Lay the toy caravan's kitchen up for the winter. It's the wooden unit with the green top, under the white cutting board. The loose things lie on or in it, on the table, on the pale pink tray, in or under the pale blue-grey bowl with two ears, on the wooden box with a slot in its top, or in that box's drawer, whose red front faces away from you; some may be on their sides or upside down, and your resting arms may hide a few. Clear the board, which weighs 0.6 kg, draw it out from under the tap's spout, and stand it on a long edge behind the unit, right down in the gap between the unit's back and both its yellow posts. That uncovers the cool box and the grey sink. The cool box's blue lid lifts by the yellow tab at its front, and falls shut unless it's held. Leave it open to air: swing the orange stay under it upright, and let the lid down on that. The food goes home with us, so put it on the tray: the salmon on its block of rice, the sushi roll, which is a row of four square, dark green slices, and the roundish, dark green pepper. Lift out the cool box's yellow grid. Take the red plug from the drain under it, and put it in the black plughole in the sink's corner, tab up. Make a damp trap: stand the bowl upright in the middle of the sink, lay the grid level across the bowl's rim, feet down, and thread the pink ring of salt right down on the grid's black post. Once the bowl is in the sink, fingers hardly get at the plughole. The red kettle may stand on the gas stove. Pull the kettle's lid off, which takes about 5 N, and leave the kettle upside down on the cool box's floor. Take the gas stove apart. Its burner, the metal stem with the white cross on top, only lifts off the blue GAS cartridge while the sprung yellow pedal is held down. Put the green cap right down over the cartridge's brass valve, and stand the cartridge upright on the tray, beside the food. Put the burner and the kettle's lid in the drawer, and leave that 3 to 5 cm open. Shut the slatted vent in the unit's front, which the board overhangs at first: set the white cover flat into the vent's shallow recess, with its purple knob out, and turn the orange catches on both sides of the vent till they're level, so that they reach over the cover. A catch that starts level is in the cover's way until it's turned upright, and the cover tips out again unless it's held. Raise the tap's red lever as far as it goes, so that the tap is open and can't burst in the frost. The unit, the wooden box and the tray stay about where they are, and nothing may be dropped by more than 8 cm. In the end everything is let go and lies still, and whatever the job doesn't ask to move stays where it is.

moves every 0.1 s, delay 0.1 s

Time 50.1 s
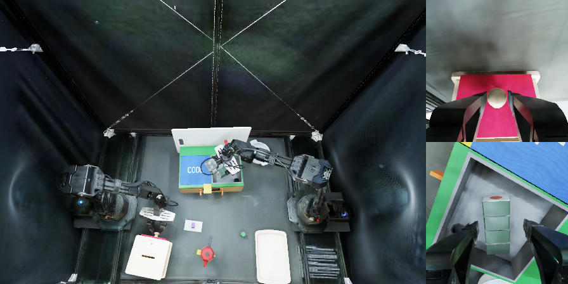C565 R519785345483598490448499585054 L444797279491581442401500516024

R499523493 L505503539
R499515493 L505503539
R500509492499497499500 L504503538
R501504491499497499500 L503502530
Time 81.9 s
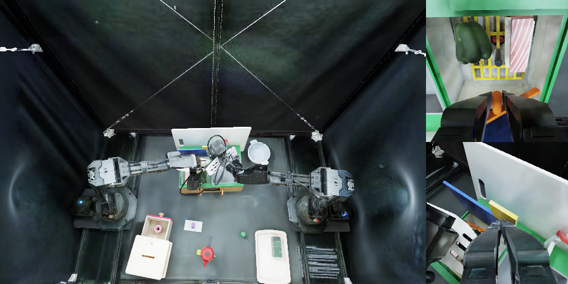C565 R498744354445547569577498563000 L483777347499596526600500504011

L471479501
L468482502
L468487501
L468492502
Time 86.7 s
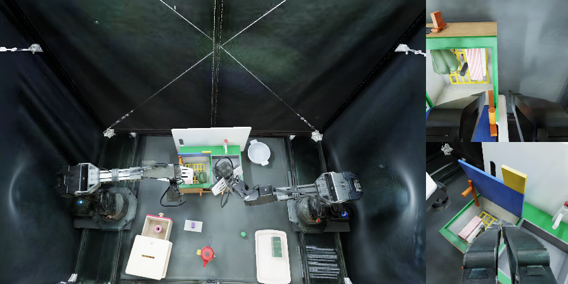C565 R504748336444542571578498563000 L467766332500596527600500503028

R501502495 L501498499
R501502495 L501498499
R501502495 L501498499
R500503495 L501498499
R500503495 L501498499
R500502497 L501498499
R500502497 L501499499
R500502497
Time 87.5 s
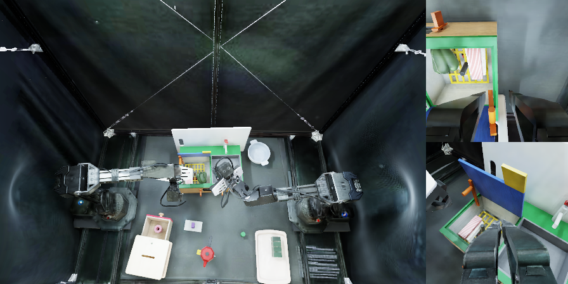C565 R504748335443542571578499563000 L467766332500596527600499504028

R500502497
R501502498
R500502497
R500501498
R500501498
R500501499
hold
R500501498
R500501498
R500501498
R500501498
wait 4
R498501500503495499514 L494501500497499496506
R497502500505491497506 L488502500495499493506
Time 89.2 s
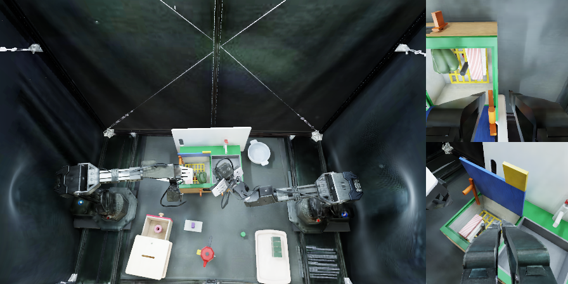C565 R504749334442542570577497564003 L467765332502596527600497504030

R494502501509483496500 L475505501491498487516
R492504503513478494500 L465509502488498483513
R490505506516473492507 L462510502487497481519
R489506504517469490507 L463510501487496481513
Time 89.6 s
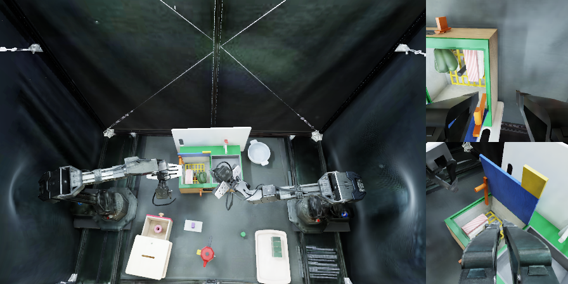C565 R501750333428537558557484581005 L456766333521597515597478506051

R489508504517468489509 L471510499489497486511
R489508504517468488506 L478510499491497490506
R489509503518468486508 L488509497494498496500
R489510503517468485506 L494508498496498499500
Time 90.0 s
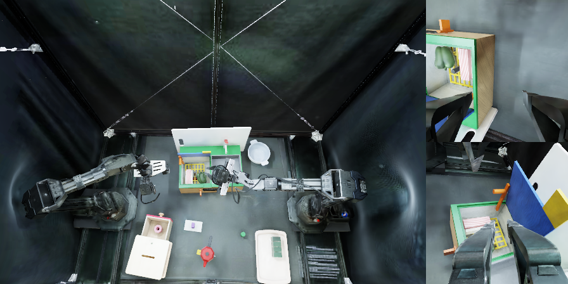C565 R497753332414540533516459590016 L448766333535593508593464511062

R488506503514473488508 L498507498
R491505505510482489505 L499507499
R490506505512481487500 L499507500
R489507506517476483505 L498506499
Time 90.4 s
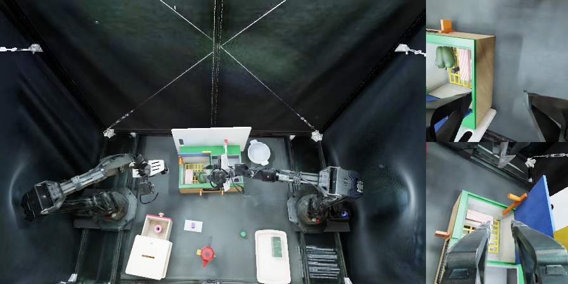C565 R495756331413547515486447584023 L448766333536593507592464512062

R489509508519473481505 L498507500
R489508509519474481507 L498507500
R489507508519474480505 L498507499
R489506506520475479507 L498507500
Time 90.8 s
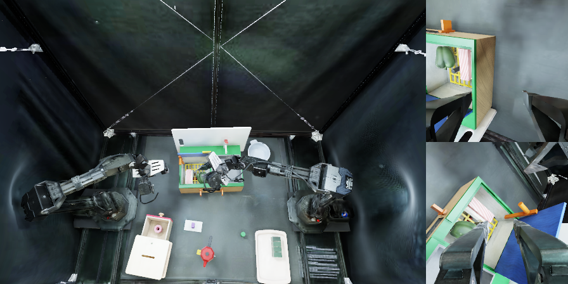C565 R492759332424565500447438558030 L448766333536593507592464512062

R489506507520476479505 L498507500
R489506506521478479507 L498507499
R488505502522479478505 L498507500
R483512500522480477506 L498507500
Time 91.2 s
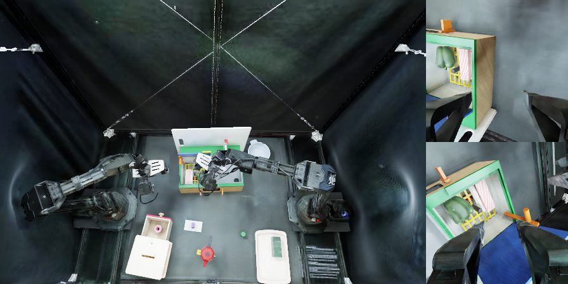C565 R489762335445583501419446524039 L448766333536593507592464512062

R480519501523482476500 L498507499
R476534502514488481500 L498507500
R474546502506494486500 L498507499
R479544505500498491500 L498507499
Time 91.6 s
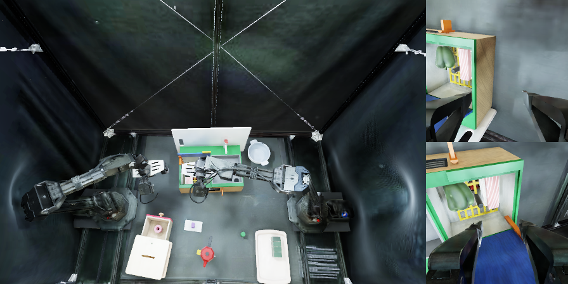C565 R482774336470594513405470496043 L448766333536593507592464512062

R485538506497500492500 L498507500
R490527504496500494500 L498507500
R494521505496500495500 L498507499
R496509504497500498500 L498507499
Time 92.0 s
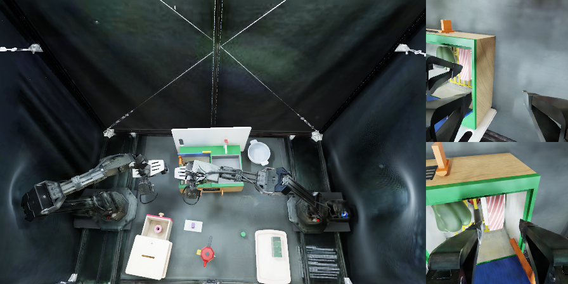C565 R478786336478597511402479497043 L448766333536593507592464512062

R497501504 L498507500
R498496505 L498507500
R499496504 L498506499
R499496504 L498507499
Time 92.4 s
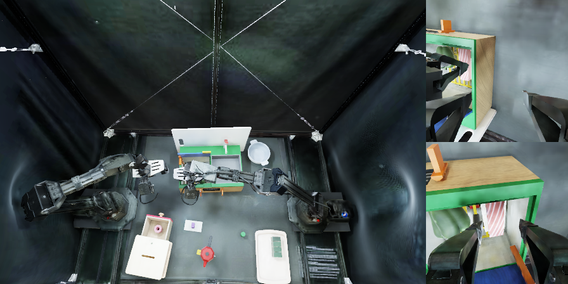C565 R478788336480598510402481497043 L448766333536593507592464512062

R499496504 L498506500
R499496504 L498507499
R499495504 L499506500
R499496504 L499506500
R499497504 L498507499
R499496504 L498507500
R499496504 L499506500
R499495504 L498507499
R499496504 L498506500
R499496504 L499506500
R499496504 L498507499
R499496504 L498506500
R499496504 L499506500
R499496504 L499506500
R500497504 L499506500
R499496502 L498507500
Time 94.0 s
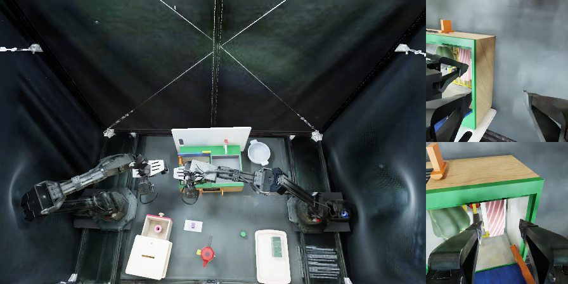C565 R478788337480598509402480497043 L448766333536593507592464512062

R499496502 L498507500
R499496502 L499506500
R499497501 L499506500
R500497502 L498505499
R500503502498500501500 L498505499
R500508501497499500500 L498506499
R502515502496500499500 L498506499
R503519503495500499500 L499505500
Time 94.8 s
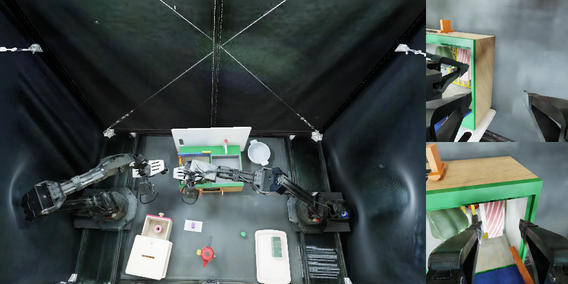C565 R477790337480598507402480497043 L447767333536593507592464512062

R503518502496500499500 L499505500
R503517503497500499500 L499504500
R503516502 L499503500
R502515501 L499503500
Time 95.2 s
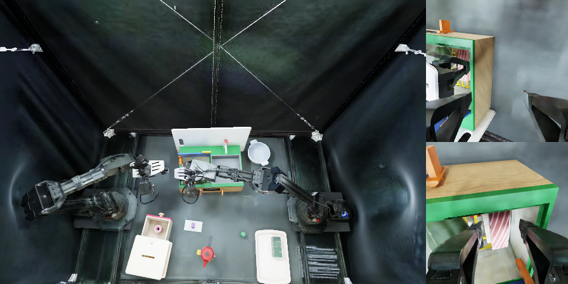C565 R478795337481598505402481497043 L447767333535593507593464512062

R502513502 L499503500
R502513502 L499503500
R501508500 L499503500
R501505500 L499503500
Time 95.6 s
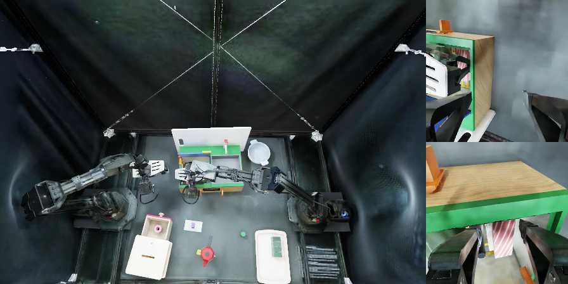C565 R478798337481598505402481497043 L447767333535593507593464512062

R501504499 L499503500
R501504499 L499503500
R500503499 L499503500
R500502500 L499503500
